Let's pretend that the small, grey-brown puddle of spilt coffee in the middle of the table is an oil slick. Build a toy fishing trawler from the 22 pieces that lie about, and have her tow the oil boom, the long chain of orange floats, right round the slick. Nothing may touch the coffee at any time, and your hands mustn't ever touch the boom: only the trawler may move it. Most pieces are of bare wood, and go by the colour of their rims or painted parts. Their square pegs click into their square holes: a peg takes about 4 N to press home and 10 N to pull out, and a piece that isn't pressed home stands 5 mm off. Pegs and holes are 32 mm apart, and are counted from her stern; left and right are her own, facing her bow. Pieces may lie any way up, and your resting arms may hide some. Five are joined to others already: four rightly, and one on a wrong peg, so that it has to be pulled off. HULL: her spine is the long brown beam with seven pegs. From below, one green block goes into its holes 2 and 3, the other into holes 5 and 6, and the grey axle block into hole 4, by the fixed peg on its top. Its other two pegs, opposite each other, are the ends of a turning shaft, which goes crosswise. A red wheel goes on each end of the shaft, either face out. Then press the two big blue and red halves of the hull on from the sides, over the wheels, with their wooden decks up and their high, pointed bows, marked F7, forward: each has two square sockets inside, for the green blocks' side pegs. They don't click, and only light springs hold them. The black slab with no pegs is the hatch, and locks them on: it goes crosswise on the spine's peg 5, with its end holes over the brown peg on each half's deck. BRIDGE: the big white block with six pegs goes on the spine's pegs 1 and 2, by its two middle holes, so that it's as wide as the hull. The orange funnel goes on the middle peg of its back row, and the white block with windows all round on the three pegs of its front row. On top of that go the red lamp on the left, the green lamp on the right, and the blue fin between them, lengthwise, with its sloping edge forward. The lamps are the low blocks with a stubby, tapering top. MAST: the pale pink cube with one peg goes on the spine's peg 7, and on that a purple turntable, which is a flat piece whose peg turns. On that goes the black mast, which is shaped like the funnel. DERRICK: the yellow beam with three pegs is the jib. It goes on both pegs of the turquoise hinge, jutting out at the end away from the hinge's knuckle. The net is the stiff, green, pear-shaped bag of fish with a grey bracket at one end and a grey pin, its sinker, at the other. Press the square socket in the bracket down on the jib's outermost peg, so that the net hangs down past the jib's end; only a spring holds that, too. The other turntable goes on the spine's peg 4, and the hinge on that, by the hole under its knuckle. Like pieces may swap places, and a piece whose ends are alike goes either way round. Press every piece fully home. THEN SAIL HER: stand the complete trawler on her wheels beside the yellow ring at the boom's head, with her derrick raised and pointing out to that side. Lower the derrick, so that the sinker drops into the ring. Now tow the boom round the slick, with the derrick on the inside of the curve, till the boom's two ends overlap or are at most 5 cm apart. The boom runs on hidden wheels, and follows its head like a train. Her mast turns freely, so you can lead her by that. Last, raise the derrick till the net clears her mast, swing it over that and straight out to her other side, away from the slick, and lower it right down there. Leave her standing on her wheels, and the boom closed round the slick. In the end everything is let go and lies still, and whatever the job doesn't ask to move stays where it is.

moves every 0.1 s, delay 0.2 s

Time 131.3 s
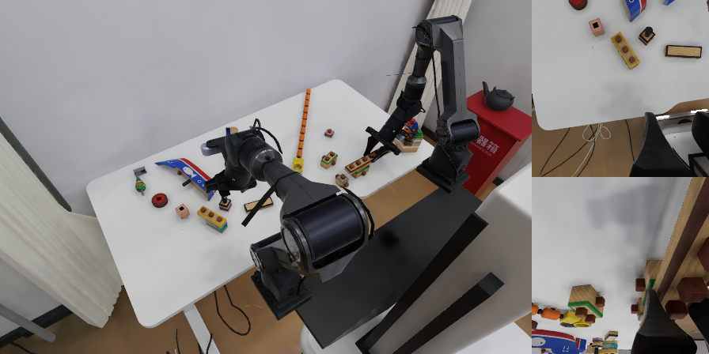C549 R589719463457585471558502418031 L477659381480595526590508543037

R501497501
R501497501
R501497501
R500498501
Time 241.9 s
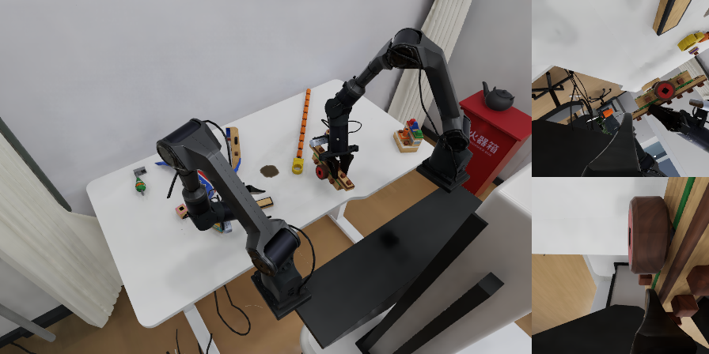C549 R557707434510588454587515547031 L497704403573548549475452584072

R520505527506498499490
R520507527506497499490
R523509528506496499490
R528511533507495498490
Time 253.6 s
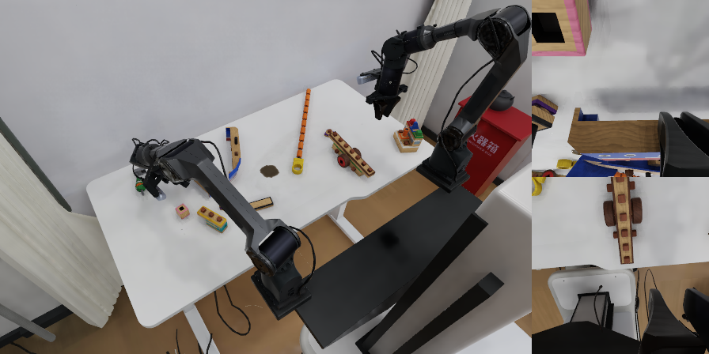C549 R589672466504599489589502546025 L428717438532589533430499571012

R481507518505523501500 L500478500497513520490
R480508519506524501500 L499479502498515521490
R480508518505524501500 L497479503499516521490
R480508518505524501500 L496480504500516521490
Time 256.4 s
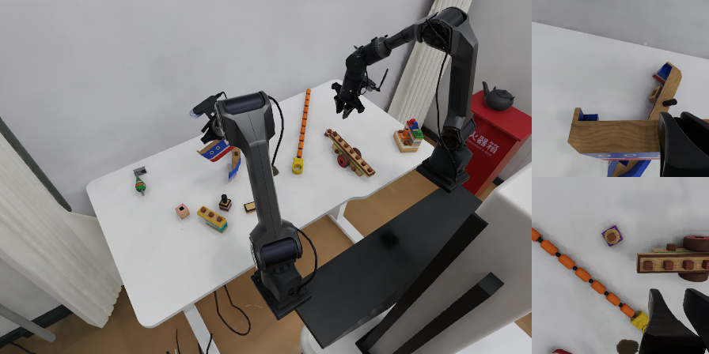C549 R563689488496600508555509417025 L458683460476576560576476561012

R498500501 L540496522507524509490
L542499520507524508490
L529499513505516505490
L530498511506516505490
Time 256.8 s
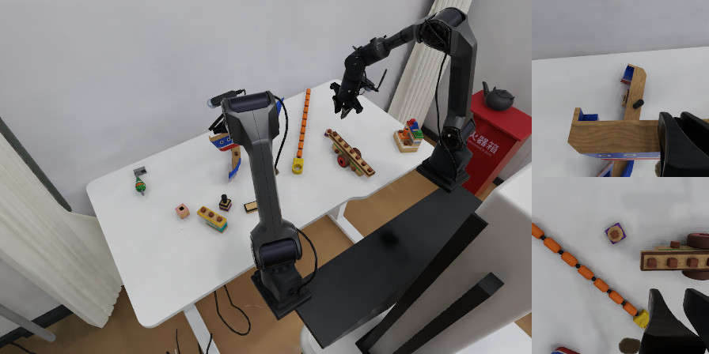C549 R562690488495599509555510417025 L470682467486570570591482536012

L534499511506519505490
L528498510505516504490
L533499508505517504490
L537499507506518504490
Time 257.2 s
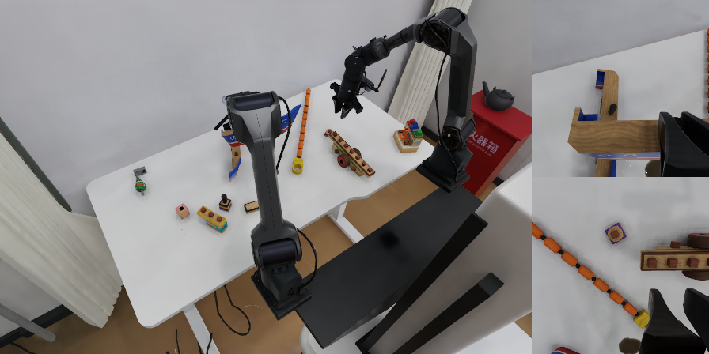C549 R562690488495599509555511417025 L483683471498566575598486515012

L531498507505515503490
L535499505505517503490
L539499503506518502490
L533498503505516502490
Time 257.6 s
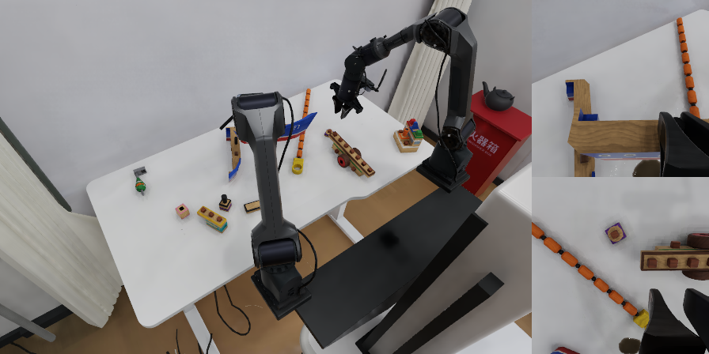C549 R562690488495599509555511417025 L492684472508563577599490499012

L537499500506517502490
L539500498506519502490
L534500498505517501490
L537500496505518501490
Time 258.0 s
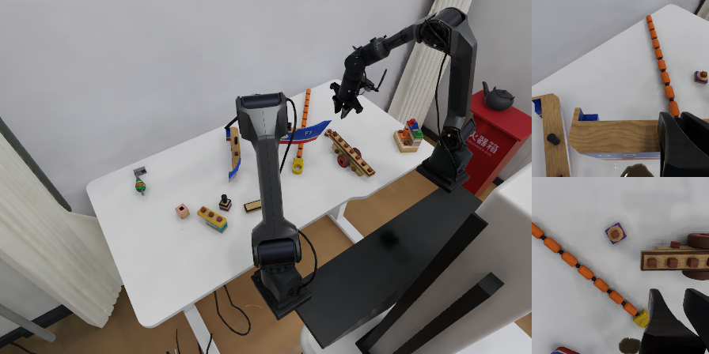C549 R562690488495599509555511417025 L504685473521561577598493479012

L540500494505519501490
L536499494505516500490
L538500491505517500490
L540501488504519500490
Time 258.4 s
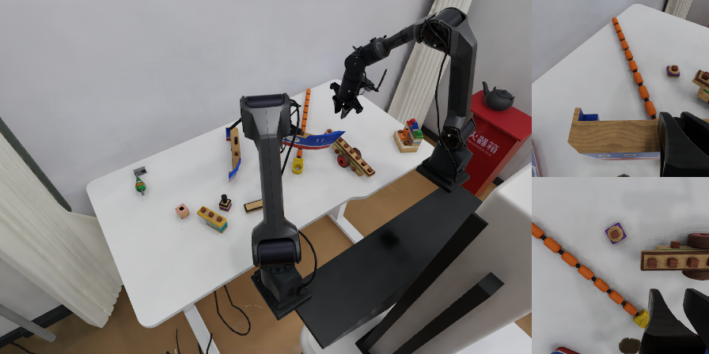C549 R562690488495599509555511417025 L514687471533558574593495463012

L535500489504517500490
L537500486504518499490
L539501484504519498490
L535501485504517498490
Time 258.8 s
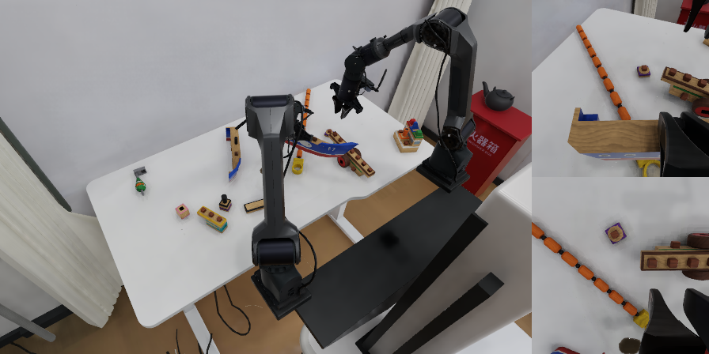C549 R562690488495599509555511417025 L527688468547556568583498444012

L537502485504518498490
L540502485504519498490
L537502487503517498490
L535501498503514498490
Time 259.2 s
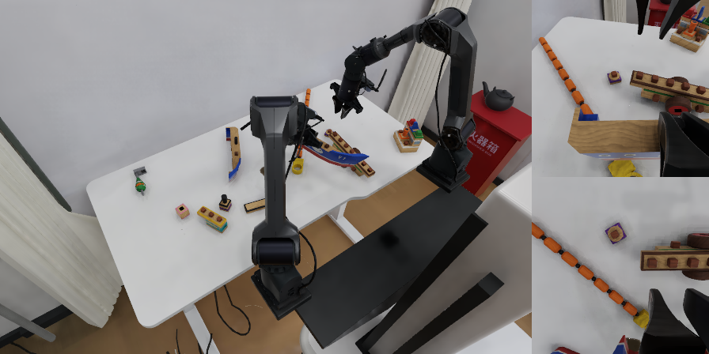C549 R562690488495599509555511417025 L539690463560554560571498430012

L531500508503510498490
L526500512503508498490
L522500511502506498490
L518500509502505498490
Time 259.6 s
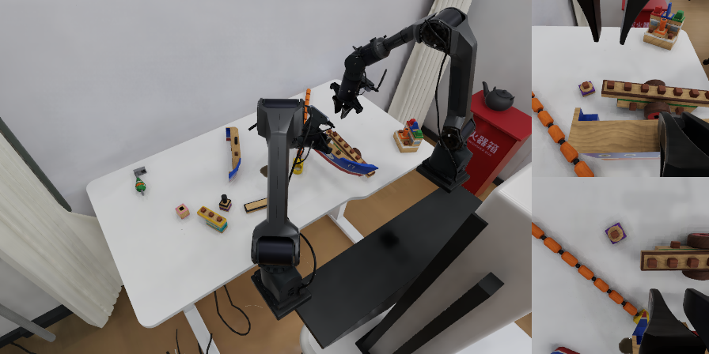C549 R562690488495599509555511417025 L549693461568552551560500420012

L513498507501504498490
L510497508501502498490
L508496509
L508496510
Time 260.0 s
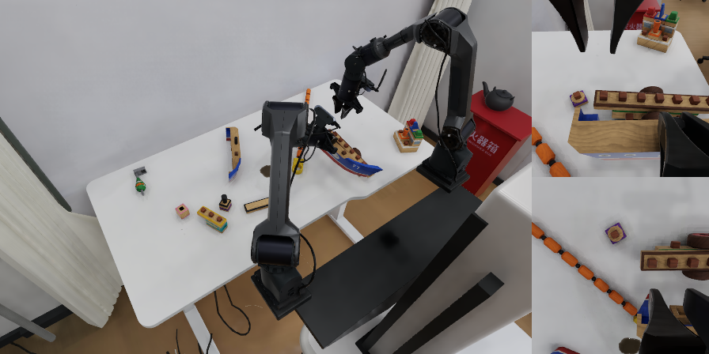C549 R562690488495599509555511417025 L554695463571552548556500417012

L507497510
L506497510
L505497509
L502497507
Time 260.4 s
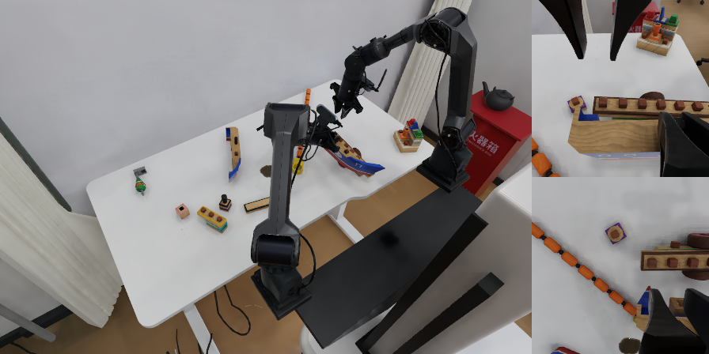C549 R562690488495599509555511417025 L557695465572551548556500417012

L501497506
L500496505
L500496504
L500495504
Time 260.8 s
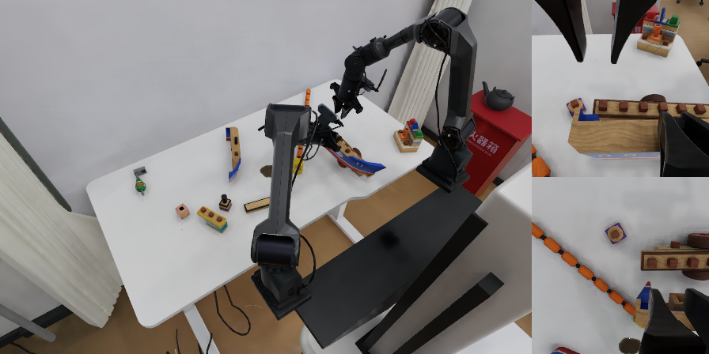C549 R562690488495599509555511417025 L558696466572551548556499417012

L500495504
L499496504
L499497503
L499498501
hold
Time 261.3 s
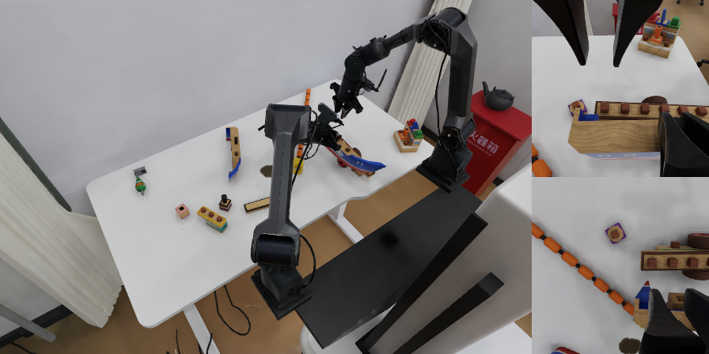C549 R562690488495599509555511417025 L558695467572550548556500417012

hold
R500510500 L499509501
R499519501 L499519501
R498531501 L499531501501500500490
R500537500 L499536500
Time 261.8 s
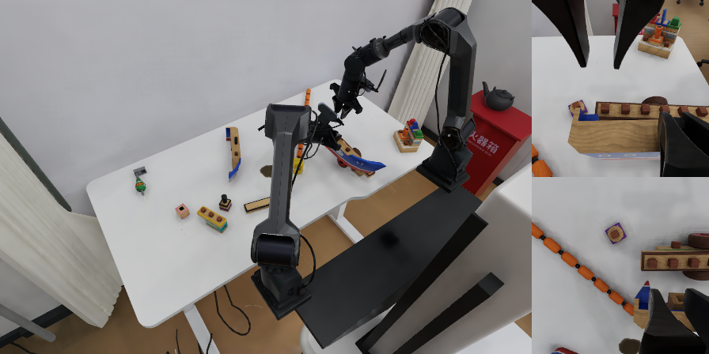C549 R562690489495599509555511417025 L558695467572550548556500417012

R501532498 L499529501
R501528498499500500500 L500520501
R500524499 L500512503502500497490
R501522499 L500508503502500497490
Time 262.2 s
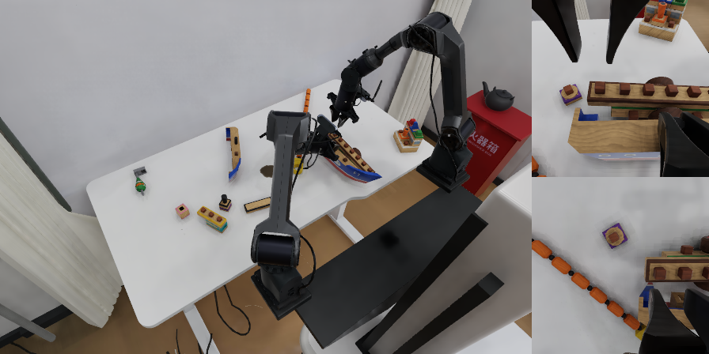C549 R561701489495599510555511417025 L558708466571552547555500417012

R501519499 L499507502
R501515499 L499506502
R501512499 L499502502
R502511500
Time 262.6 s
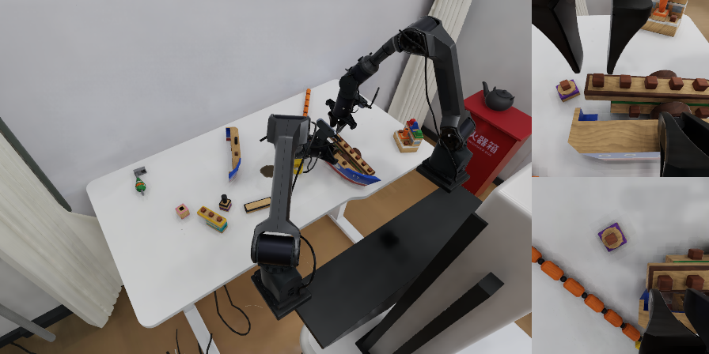C549 R560708489495599509556510418025 L558712467571551547555501417012

R502510500 L499498501
R501510500 L499498501
R500510500 L499498501
R500507500 L499498501
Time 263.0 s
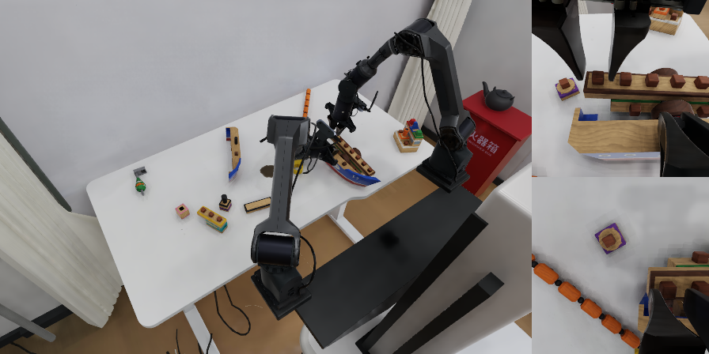C549 R560711489495599509556510418025 L558712467572551548555500417012

R500503501
hold
hold
hold
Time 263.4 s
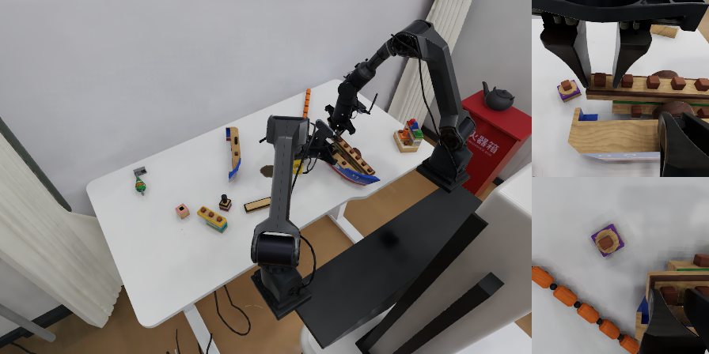C549 R561714489495600508556510418025 L558712467572550548555500417012

R500500501500501501475
R500500501500501500475
R500500500500500500488
R500500500500500500488
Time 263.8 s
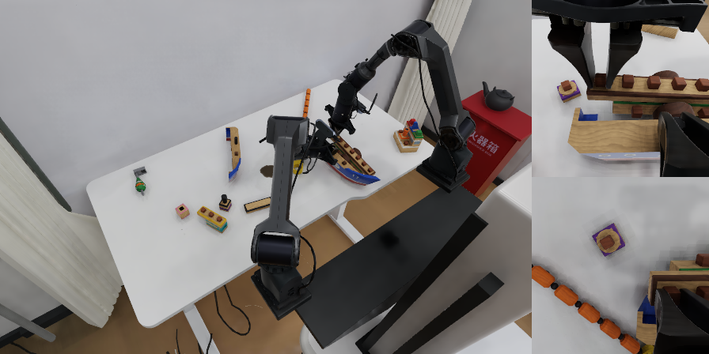C549 R560713489495600509556510418013 L558712467572550548555500417012

R500500500500500500488
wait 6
R500503501497500498490
R499505502495500497490
R499506502493500495490
R501508500491501494490
R502506499493502495490
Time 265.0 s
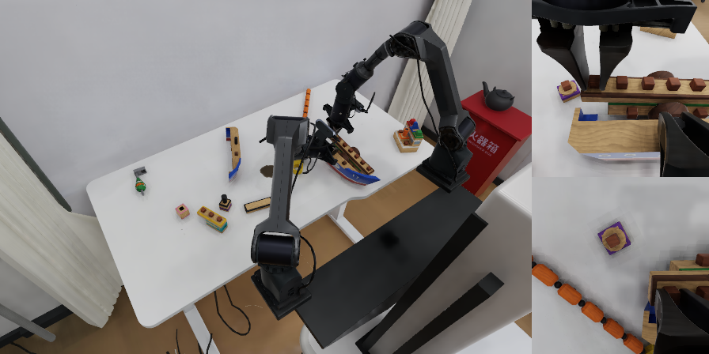C549 R559714490496600507557509418013 L558712467572550548555500417012

R503504498495502497490
R504502497497501499490
R504502497
R503502498
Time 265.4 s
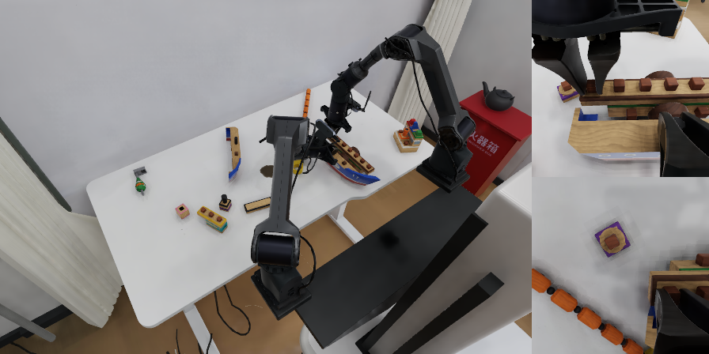C549 R559715491500600502557502418013 L558712467572550548555500417012

R503501498
R503501498
R503501498
R502501498
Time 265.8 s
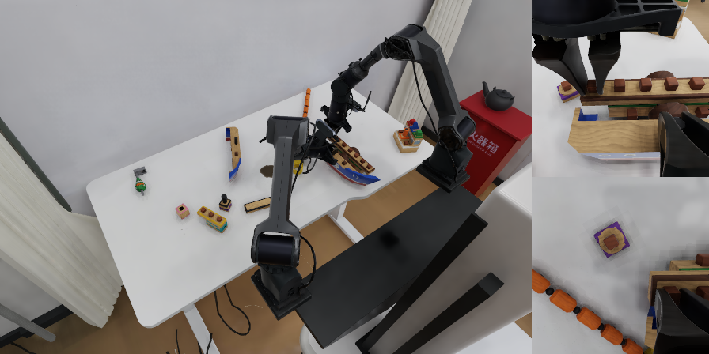C549 R559715491500600502557501418013 L558712467572550548555500417012

R502501498
R502501498
hold
hold
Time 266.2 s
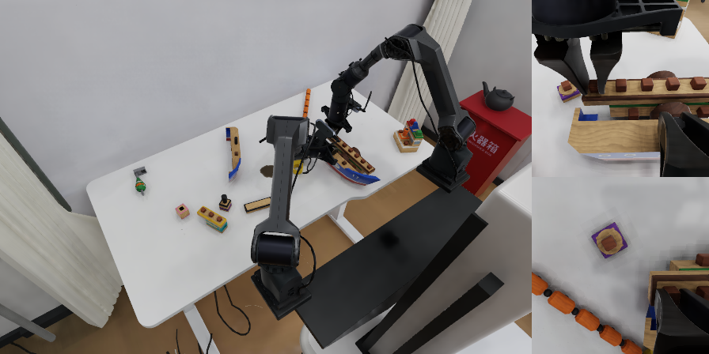C549 R559716490500600501557500418013 L558712467572550548555500417012

hold
hold
hold
hold
hold
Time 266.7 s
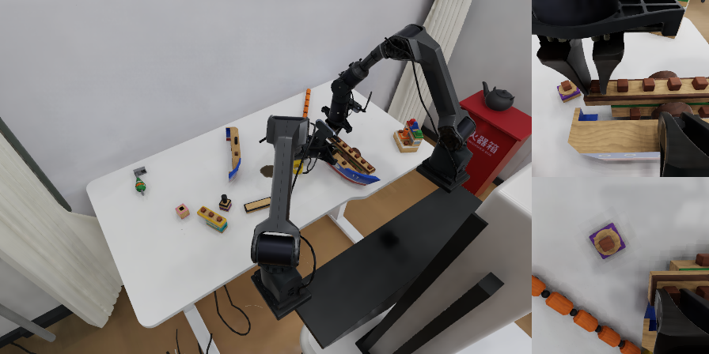C549 R559716490500600500556500417013 L558712467572550548555500417012

hold
L502501502
L504501503
L507502504
L508502504
L508502502
L506503500
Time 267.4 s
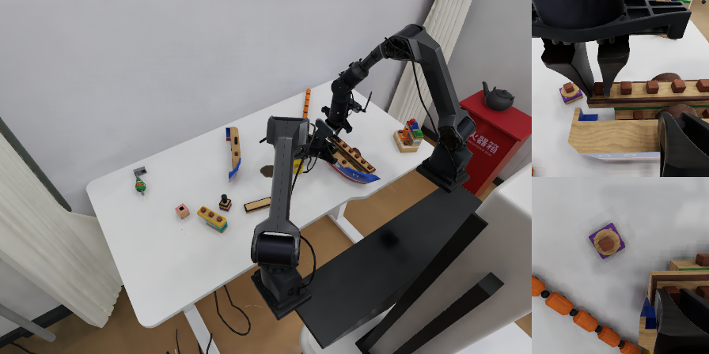C549 R559716490500600500556500417013 L558712469572549549556501417012

L504503498
L503503498
L503503498
L503503498
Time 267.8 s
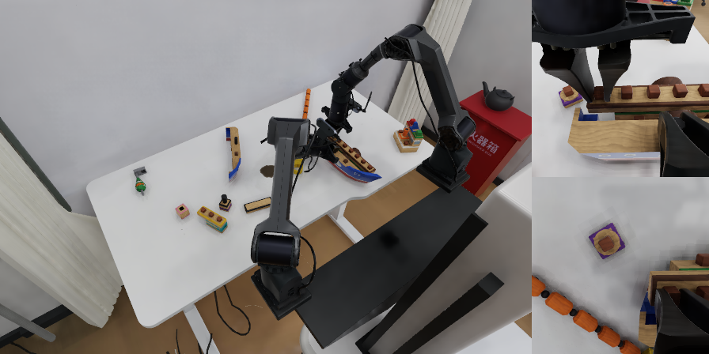C549 R559716490500600500556500417013 L559711469573548549556500417012

L503502498
L502502499
hold
hold
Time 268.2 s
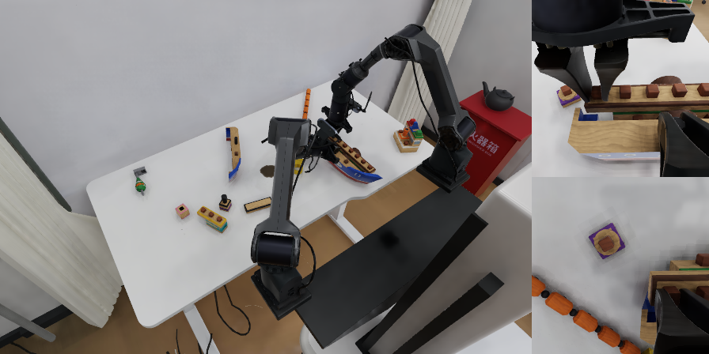C549 R559716490500600500556500417013 L560712469572549549556500417012

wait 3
L501500500
L502500501
L502500501
L502500501
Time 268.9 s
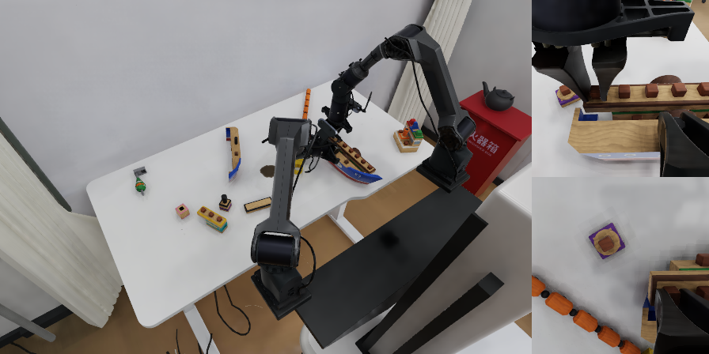C549 R559716490500600500556500417013 L560712469572549548555500417012

L502500501
L503500501
L503500502
L504500503
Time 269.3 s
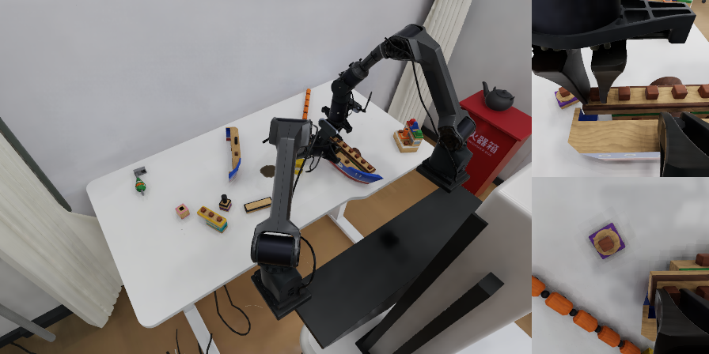C549 R559716490500600500556500417013 L561712469572549548555500417012

L505500503
L506499504
L504499502
L503499502
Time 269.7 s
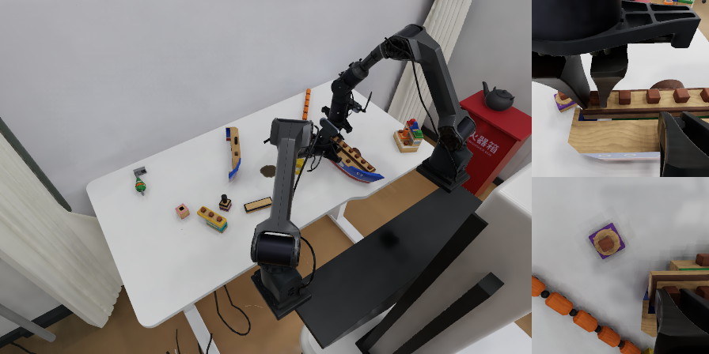C549 R559716490500600500556500417013 L562712470572549548556500417012

L502499501
L502499501
hold
hold
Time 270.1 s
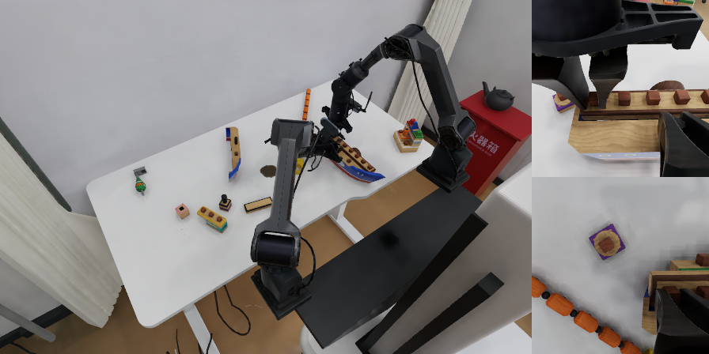C549 R560716490500600500556500417013 L563713471572550548556500417012

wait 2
L501499500500500500521
L501499500500500500521
L501500500500500500516
L498502499
L497502499
L497502499
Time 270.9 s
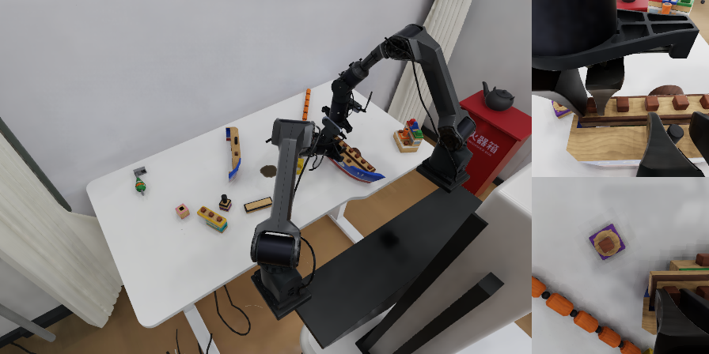C549 R560716490500600500556500417013 L564712471573549548555501416032

L497502500
L497502499
L497502500
L490497495
L483493490
L479488487
L480482488
L488484493
